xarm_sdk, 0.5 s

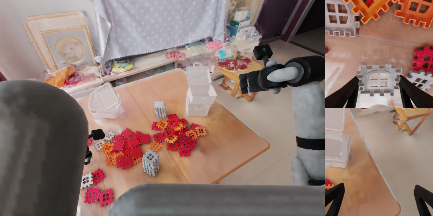R 546 -271 318, 73 -13 -68, 2 -98 21, 89. L 374 392 49, 0 -1 -100, -77 -64 1, 52. Base. Camera 63 61 681, 69 1 -72, 2 -100 0
right.set_servo_cartesian([545.6, -270.5, 318.4, 162.5, -44.9, 14.0])
right.set_gripper_position(843)
left.set_servo_cartesian([373.6, 392.5, 48.5, 179.4, -0.5, -50.2])
left.set_gripper_position(494)
base.move(0.0, 0.0, 0.0)

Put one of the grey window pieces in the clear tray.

right.set_servo_cartesian([545.5, -270.3, 318.2, 162.6, -44.9, 14.0])
left.set_servo_cartesian([313.6, 396.5, 84.4, 179.6, -0.5, -70.7])
left.set_gripper_position(435)
base.move(-0.1, 0.0, 0.0)
